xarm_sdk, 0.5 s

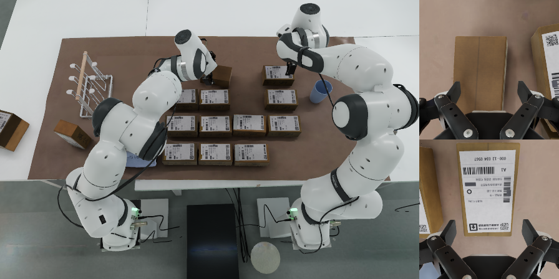R 641 -349 95, 2 -2 -100, 100 -2 2, 88. L 628 -7 60, 16 -34 -93, -96 15 -22, 88. Camera -140 10 1135, 37 1 -93, -1 -100 -1
right.set_servo_cartesian([641.4, -349.5, 94.5, 179.0, 1.0, 89.0])
right.set_gripper_position(850)
left.set_servo_cartesian([627.9, -7.1, 60.2, -166.6, -17.5, -102.7])
left.set_gripper_position(843)

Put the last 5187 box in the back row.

right.set_servo_cartesian([639.2, -341.6, 143.0, 180.7, -1.2, 89.3])
left.set_servo_cartesian([658.1, -17.6, 52.1, -166.3, -17.9, -102.2])
left.set_gripper_position(846)
